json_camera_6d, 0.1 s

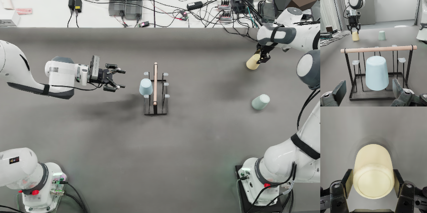R 605 -300 1185, -2 39 92, 3 92 -39, 60. L -182 -139 983, 94 8 32, 5 92 -38, 79. Camera 1029, 2 -40 -92
{"right": {"position": [0.605, -0.300, 1.185], "rotation": [0.999, -0.014, 0.032, 0.026, 0.919, -0.394], "gripper": 0.060}, "left": {"position": [-0.182, -0.139, 0.983], "rotation": [0.331, -0.378, -0.864, 0.049, 0.922, -0.385], "gripper": 0.079}}

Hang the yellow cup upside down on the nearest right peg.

{"right": {"position": [0.582, -0.299, 1.136], "rotation": [1.000, -0.010, 0.028, 0.021, 0.914, -0.404], "gripper": 0.020}, "left": {"position": [-0.188, -0.130, 0.973], "rotation": [0.333, -0.385, -0.861, 0.025, 0.916, -0.400], "gripper": 0.079}}
